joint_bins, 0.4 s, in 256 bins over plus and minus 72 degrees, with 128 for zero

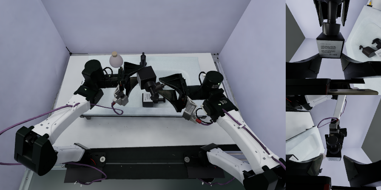R joints 20 58 51 1 -71 -90, 221 -62 353, -5 100 -3, 9 3 100, 70. L joints -27 76 57 19 63 85, 293 18 350, 2 -100 3, -9 -3 -100, 63. Camera -112 12 854, 51 0 -86, 0 -100 0

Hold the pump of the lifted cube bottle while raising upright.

128 128 128 128 128 128 185 128 128 128 128 128 128 133
